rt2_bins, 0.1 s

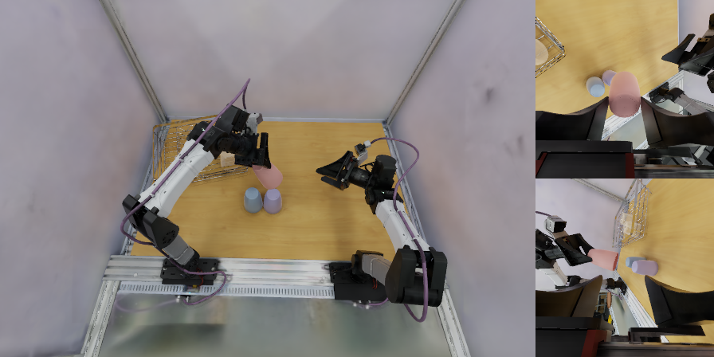R 286 -165 228, 55 81 -21, 19 -36 -91, 84. L 286 52 281, 35 -54 -76, -32 -84 44, 62. Camera -170 16 945, 52 1 -86, 3 -100 0

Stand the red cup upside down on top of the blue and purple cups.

0 128 127 128 125 128 127 1 127 126 123 139 127 128 194
